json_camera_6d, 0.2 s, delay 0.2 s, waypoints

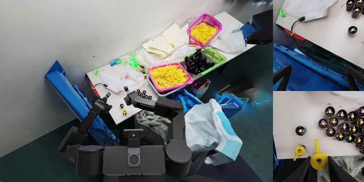R -50 84 1308, -14 28 95, 88 -41 25, 31. L -251 90 1238, -2 -8 100, 80 60 7, 99. Camera 1301, 1 -52 -86
{"right": {"position": [-0.050, 0.084, 1.308], "rotation": [-0.463, -0.866, 0.189, 0.875, -0.413, 0.251], "gripper": 0.031}, "left": {"position": [-0.251, 0.090, 1.238], "rotation": [0.599, -0.799, -0.053, 0.801, 0.595, 0.066], "gripper": 0.099}}

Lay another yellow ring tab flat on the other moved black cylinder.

{"right": {"position": [-0.093, 0.110, 1.313], "rotation": [-0.451, -0.871, 0.195, 0.882, -0.400, 0.251], "gripper": 0.026}, "left": {"position": [-0.249, 0.089, 1.237], "rotation": [0.599, -0.799, -0.053, 0.801, 0.595, 0.067], "gripper": 0.099}}
